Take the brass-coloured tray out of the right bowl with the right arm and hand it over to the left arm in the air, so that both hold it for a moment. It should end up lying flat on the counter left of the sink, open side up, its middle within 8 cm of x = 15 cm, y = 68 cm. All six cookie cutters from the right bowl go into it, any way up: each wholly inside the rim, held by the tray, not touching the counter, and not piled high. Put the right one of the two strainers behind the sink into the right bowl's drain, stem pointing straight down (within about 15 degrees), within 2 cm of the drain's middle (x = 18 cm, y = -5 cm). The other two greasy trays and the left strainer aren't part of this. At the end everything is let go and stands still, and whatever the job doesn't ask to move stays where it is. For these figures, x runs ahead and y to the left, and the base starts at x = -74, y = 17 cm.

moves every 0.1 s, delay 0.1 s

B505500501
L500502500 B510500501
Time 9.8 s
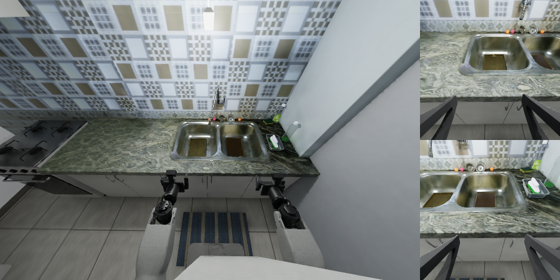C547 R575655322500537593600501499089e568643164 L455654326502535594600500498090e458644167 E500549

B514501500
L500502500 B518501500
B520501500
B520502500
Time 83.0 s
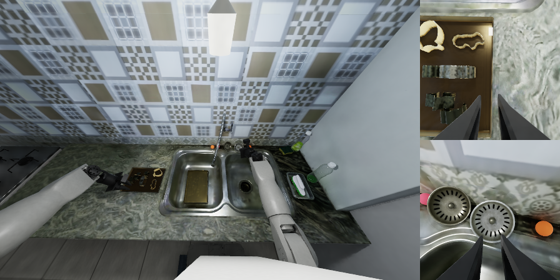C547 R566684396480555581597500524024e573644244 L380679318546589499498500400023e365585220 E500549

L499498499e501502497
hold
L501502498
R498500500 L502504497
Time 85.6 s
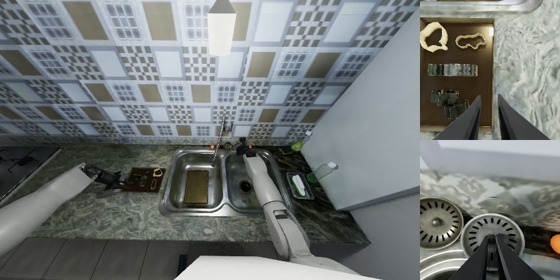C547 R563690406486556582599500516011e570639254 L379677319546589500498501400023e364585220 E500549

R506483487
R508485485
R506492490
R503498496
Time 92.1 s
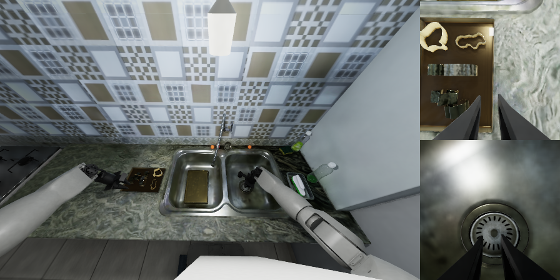C547 R575735343477597502542509590029e610634248 L379677319546589500498501400023e365585220 E500549

R506458499500500500515
R505456498
R504454498
R503454499
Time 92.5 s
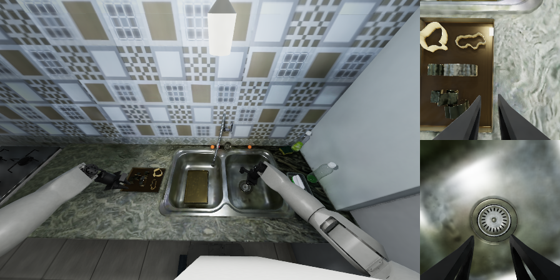C547 R576718343477597501542509590049e619630245 L379677319546589500498501400023e365585220 E500549

R503472499
R503491500
R502501499
R501502498
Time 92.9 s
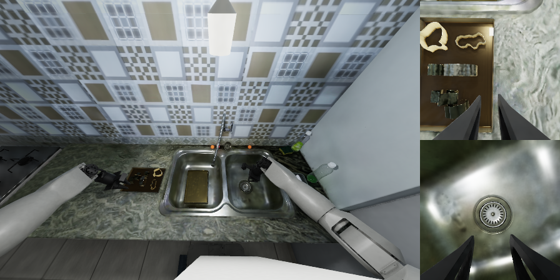C547 R577707344477597502542508590049e625627244 L379677319546589500498501400023e365585220 E500549

R499502498
R500502498
R500502498
hold
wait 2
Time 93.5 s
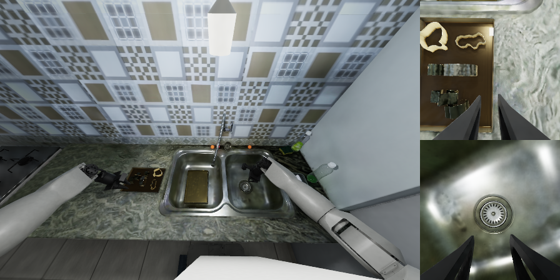C547 R577708343477597502542508590049e625627244 L379677319546589500498501400023e365585220 E500549

hold
hold
hold
hold
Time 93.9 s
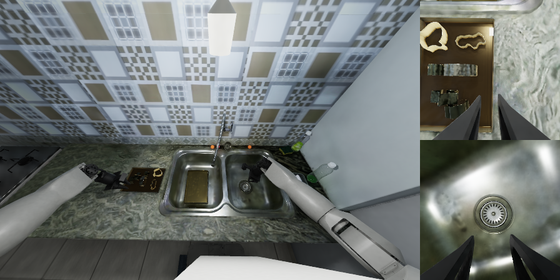C547 R577708343477597502542508590049e625627244 L379677319546589500498501400023e365585220 E500549

hold
hold
hold
hold
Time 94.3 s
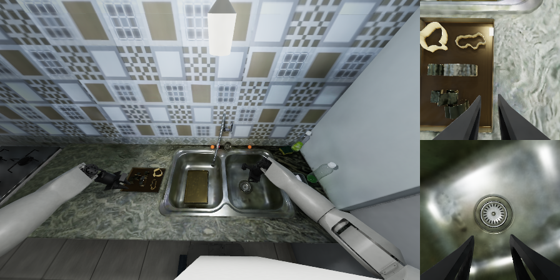C547 R577708343477597502542508590049e625627244 L379677319546589500498501400023e365585220 E500549

hold
hold
hold
hold
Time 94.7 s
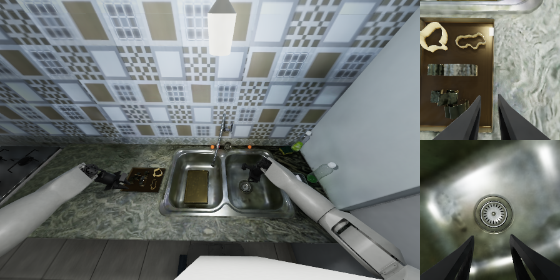C547 R577708343477597502542508590049e625627244 L379677319546589500498501400023e365585220 E500549

done
